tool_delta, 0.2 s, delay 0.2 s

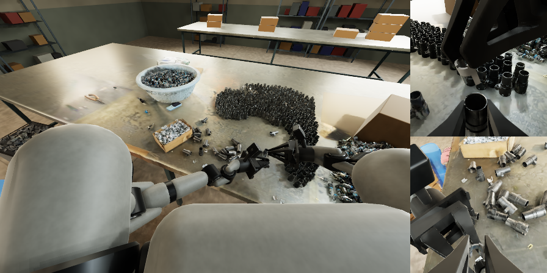R 262 451 354, -87 36 34, 43 22 87, 13. L 254 507 347, 96 13 24, 24 -1 -97, 18. Base. Camera 610, 0 71 70, 100 0 0

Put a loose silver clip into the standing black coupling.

R497501502500501500487 L502500499500500500482
